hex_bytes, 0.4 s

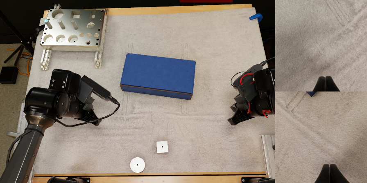R 251 703 221, -22 95 24, 79 3 61, 0. L -195 693 219, 15 97 21, 81 0 -59, 0. Camera 853, -6 93 37, 100 7 0

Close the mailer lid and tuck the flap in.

77B82D7AA7CB789842FFF800800800800800800FFF
